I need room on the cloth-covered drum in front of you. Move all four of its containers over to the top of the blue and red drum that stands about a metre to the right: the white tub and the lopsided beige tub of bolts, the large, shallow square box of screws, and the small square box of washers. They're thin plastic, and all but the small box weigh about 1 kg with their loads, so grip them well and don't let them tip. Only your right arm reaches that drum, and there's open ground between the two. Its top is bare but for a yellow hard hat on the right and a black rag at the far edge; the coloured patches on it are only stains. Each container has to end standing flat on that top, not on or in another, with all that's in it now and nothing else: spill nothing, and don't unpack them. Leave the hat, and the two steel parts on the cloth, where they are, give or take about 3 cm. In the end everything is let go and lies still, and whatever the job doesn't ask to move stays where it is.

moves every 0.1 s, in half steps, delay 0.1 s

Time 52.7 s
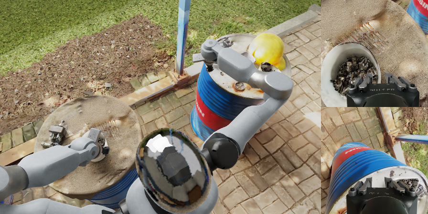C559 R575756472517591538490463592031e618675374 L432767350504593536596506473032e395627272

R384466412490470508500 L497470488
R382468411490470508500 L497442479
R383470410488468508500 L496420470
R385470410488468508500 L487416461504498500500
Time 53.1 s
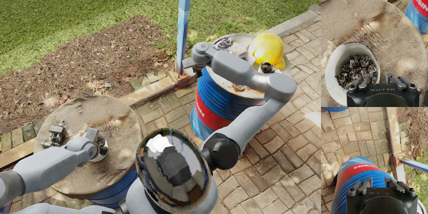C559 R551749454503594533472469591031e618674374 L431759347504594535596506473032e398622264

R387470411488468508500 L475424453507494499500e544462379
R387474409488468508500 L451448438513490499500e542482359
R387476409489468506500e464456526 L427466429520486500500
R388480408487468505500e455448530 L418482410522480495500
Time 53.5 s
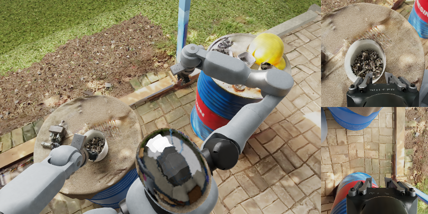C559 R527744436490597523454475585031e613670378 L422745337501590543597509478032e406618237

R390478413489468504500 L407482405525476494500e587528327
R390482413488470503500 L403482403527474495500e621500368
R389486410487468505500 L392480400526474496500
R389490410487468505500 L393480401527474495500
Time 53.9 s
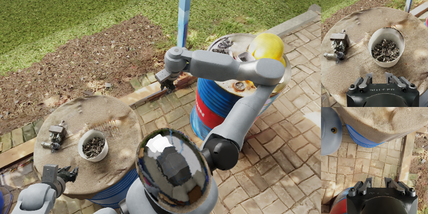C559 R504740417483598510437481575031e602660385 L403741318496581558599509494032e421623205

R390490408487468505500e417452533 L383480399528474497500
R389492410488468503500e407450530 L383480399528474497500
R393494416488470501500 L384480397526474496500
R391496411488470503500 L398482410521478498500
